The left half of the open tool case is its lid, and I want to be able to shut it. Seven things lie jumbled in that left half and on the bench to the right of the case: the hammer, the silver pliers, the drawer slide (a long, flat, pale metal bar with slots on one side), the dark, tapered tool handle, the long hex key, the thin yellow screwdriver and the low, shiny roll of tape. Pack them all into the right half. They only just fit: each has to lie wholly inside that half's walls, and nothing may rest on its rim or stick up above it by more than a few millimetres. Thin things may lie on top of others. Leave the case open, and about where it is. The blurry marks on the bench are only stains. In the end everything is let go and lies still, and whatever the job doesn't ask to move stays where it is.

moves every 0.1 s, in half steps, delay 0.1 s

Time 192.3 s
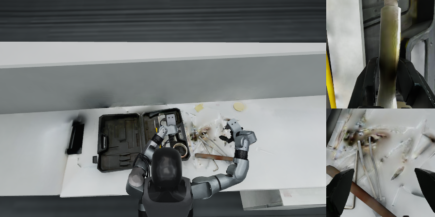C559 R593747358471584546588505547082e586717298 L520775375512590542598483508024e484735325

L501512502
L501512504
L501510504
L501512502
L503512501
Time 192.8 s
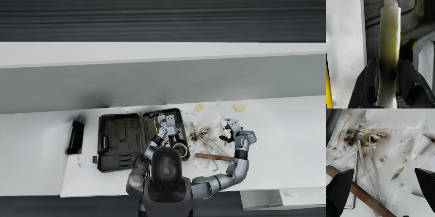C559 R593747358471584546588505547082e586717298 L520779376511590542598484508024e484735325

L503510501
L502516499
L501518497
L500500500500500500490
L500500500
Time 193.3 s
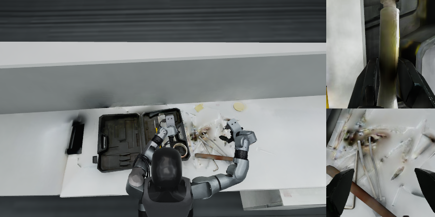C559 R593747358471584546588505547082e586717298 L520780377512589544598483509024e485736325

hold
hold
hold
R500500500500500500468 L502500499500502500514
R500500500500500500468 L502498499501502502507
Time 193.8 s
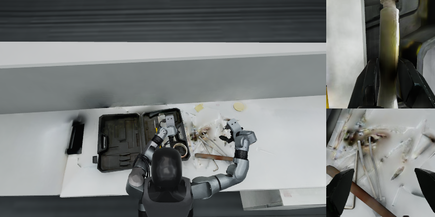C559 R593747358471584546588505547075e586717298 L519781377512589543598483509025e485736325

R500500500500500500482
hold
hold
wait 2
R499504496500492500500 L501480502
R497508493499484498500 L500464500
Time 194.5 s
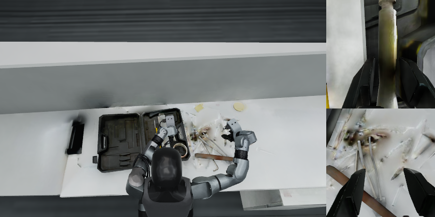C559 R593747358471584545588505547051e586717298 L519780377511590543598484509031e484735325

R497514486499476498500 L491442499504502499500
R497514482499472498500 L480428497507504497500
R496512484499474498500e504486488 L474434499510506498500
R495508487501472497500e505482490 L457456495515512499500
R494516485499472498500 L438474494522516500500
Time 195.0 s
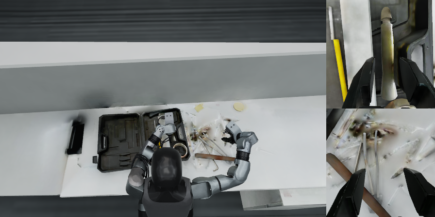C559 R592749355465585539579503562051e587717296 L516769377512587547599485504031e480736325

R492518486500472500500 L432480496524516501500
R496516484500472500500 L437474497528520500500e446536478
R495518482499472498500 L434474495528520500500e445532474
R497518482499474498500e500492500 L430478497526518501500
R497518482499472496500e500490500 L425476499528518500500
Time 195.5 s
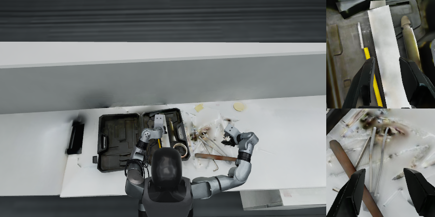C559 R591752352459585532564502577051e587717296 L500765375517578560599487489031e467744320

R495518481498472501500 L428478496527520498500
R495518482500474500500 L432480496525518497500
R496520478499474498500 L434478491523516498500
R494524474500474496500 L428480487518514497500
R493528471500474496500 L421478483519514499500
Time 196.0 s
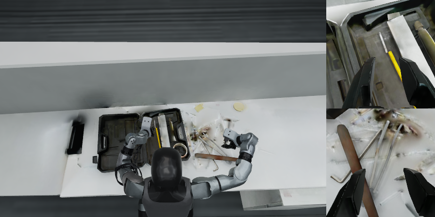C559 R590756348456587523546500589051e587716296 L484762374527567570596489474031e451745313

R495516482502482499500 L447482490512510498500
R492520479504482499500 L447482486508508499500
R491534465503480497500e507486474 L440482478503506501500
R488544453504476494500e509480467 L418482470502506506500
R485526472506482498500 L447484480
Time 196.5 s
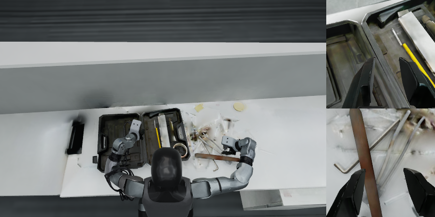C559 R589763341457589516532499595051e588717292 L471760369532563570593492465031e439742304

R484528476504482500500 L446484478503502501500
R489528478504480499500 L438482472501504502500
R495536470503476497500 L418480465498504507500
R498526477501484497500 L445478480
R502512489501494497500 L447478480503502503500
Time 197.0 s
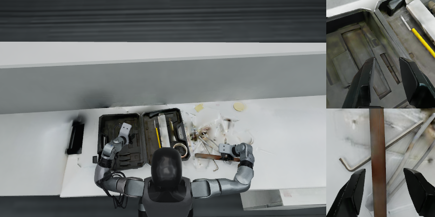C559 R586770335456589511516496599051e589716289 L458758362534566567591493460031e431735294

R503504497 L436480473501504504500
R503504497 L421478468501504508500
R503502497 L442472484504502505500
R505502496 L449474490506500504500
R503502497 L453478488504500505500
